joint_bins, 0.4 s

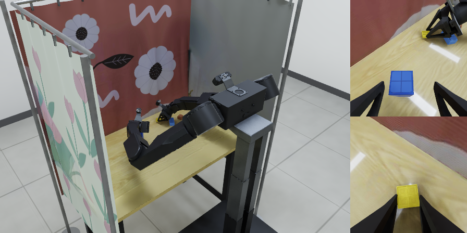R joints -51 1 33 -23 -18 23 27, 658 -49 25, 54 40 -74, 60 -80 0, 32. L joints 40 -32 -48 68 47 -24 -28, 568 158 109, 56 -59 -58, -72 -69 1, 74. Camera -789 1011 1269, 64 -52 -56, -64 -77 0

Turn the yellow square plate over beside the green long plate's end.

139 136 113 85 107 131 170 0 129 118 128 136 117 105 150 191
